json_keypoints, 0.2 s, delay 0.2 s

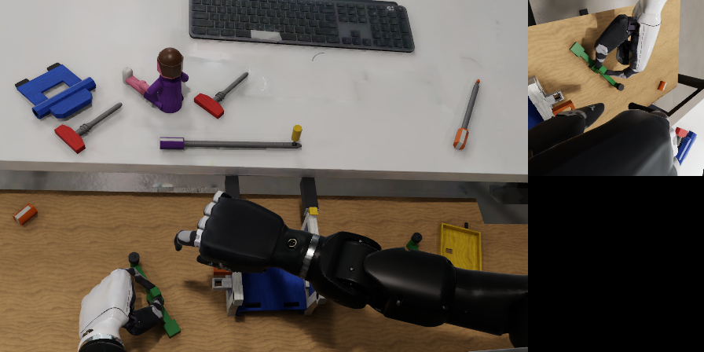R 363 184 28, 10 55 -83, 15 81 56, 28, tips -22 91 167, -23 139 175, -27 102 120, -46 104 116, -64 103 111. L 355 228 -85, 40 -60 -69, 83 56 0, 13, tips -5 96 163, -4 133 173, 7 99 121, 26 105 118, 44 109 116. Camera 8 192 713, 57 -13 -81, -2 -99 14
{"right": {"points": [351.2, 117.3, 127.7, 359.5, 164.5, 15.1, 366.7, 203.1, 41.9], "thumb": [-21.8, 90.9, 166.8], "index": [-23.1, 139.0, 174.8], "middle": [-27.0, 101.9, 120.4], "ring": [-45.6, 104.1, 115.9], "little": [-63.9, 102.5, 111.1]}, "left": {"points": [306.5, 299.6, -2.5, 368.5, 236.8, -85.4, 341.3, 218.4, -85.3], "thumb": [-5.3, 95.7, 162.8], "index": [-4.3, 132.8, 172.8], "middle": [6.6, 99.2, 121.5], "ring": [25.7, 105.5, 118.1], "little": [44.3, 108.6, 115.6]}}

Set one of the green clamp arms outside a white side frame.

{"right": {"points": [353.0, 116.3, 126.0, 360.4, 160.6, 11.5, 368.4, 204.8, 41.9], "thumb": [-21.7, 91.2, 166.7], "index": [-23.0, 138.6, 174.8]}, "left": {"points": [306.9, 300.4, 15.5, 362.6, 233.8, -67.9, 346.0, 222.6, -67.6], "little": [44.3, 108.6, 115.7]}}
